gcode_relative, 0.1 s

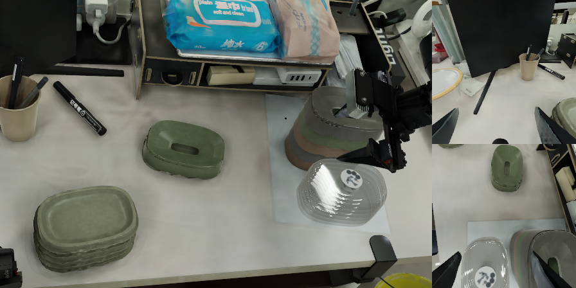R 376 -233 166, 23 54 -81, 97 -21 13, 77. L 244 329 142, 98 13 -13, 12 -99 -4, 88. Camera -105 192 772, 59 -27 -76, -17 -96 21

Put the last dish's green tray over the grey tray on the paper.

T1 G91 G1 X5.8 Y16.1 Z-4.2 A-1.5 B-0.8 C-0.2 S70.1
